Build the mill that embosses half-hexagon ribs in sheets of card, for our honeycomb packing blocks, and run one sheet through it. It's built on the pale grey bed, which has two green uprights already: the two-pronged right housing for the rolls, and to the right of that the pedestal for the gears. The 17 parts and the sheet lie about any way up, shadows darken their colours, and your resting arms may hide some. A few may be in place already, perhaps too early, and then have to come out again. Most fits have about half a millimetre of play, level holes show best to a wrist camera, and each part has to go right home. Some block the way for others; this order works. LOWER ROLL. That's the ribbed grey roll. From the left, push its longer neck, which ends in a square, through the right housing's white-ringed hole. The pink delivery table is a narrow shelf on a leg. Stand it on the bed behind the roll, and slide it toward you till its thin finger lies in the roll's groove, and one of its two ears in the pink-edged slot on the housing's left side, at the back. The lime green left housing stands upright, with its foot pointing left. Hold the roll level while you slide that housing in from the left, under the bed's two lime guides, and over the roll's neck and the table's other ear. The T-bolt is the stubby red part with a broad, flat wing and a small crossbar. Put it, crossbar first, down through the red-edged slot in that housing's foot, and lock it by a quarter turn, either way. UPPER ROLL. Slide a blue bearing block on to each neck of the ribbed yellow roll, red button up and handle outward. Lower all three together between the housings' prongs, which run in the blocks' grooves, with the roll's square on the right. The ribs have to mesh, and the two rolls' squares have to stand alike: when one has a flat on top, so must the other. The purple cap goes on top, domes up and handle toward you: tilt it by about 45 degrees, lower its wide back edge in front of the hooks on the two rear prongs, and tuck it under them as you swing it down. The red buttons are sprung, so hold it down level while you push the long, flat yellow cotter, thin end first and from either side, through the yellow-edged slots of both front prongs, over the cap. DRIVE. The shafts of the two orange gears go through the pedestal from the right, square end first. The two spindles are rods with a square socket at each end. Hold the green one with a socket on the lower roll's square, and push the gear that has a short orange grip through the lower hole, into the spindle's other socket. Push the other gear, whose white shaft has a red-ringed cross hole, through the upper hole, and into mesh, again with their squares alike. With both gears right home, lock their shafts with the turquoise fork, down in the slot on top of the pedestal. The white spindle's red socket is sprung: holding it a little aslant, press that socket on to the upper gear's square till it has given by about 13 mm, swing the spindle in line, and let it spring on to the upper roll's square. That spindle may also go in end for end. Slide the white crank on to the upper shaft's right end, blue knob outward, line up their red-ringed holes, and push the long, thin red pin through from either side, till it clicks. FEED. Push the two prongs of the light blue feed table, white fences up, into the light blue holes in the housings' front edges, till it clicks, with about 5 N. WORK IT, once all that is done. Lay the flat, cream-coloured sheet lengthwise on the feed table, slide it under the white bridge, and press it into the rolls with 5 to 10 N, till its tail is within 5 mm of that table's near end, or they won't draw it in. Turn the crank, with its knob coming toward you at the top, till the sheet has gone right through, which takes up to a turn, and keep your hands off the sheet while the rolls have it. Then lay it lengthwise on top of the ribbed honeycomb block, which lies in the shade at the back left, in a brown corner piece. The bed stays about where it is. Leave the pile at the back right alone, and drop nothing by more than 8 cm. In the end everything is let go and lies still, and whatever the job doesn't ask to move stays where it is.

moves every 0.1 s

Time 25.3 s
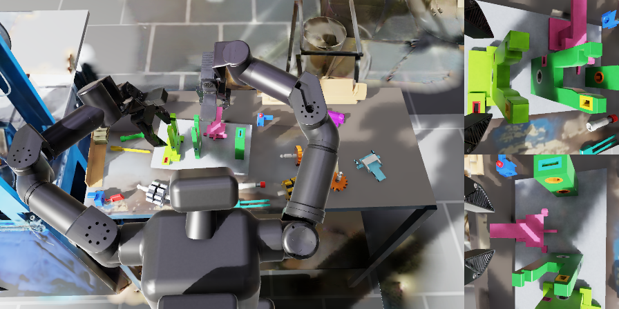C559 R486776468502597525400499509049e551708404 L446799452549587494490499401091e369734383

L502506500
L500503500
L500502500
hold
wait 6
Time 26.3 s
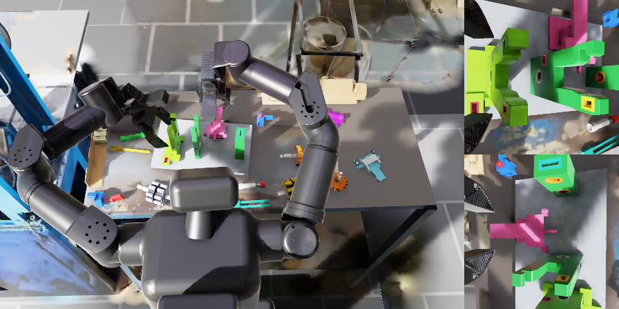C559 R486776468502597525400500509049e551708404 L446800452549587494490499401091e369735384

L501503500
L503507500
L506511498
L507513498
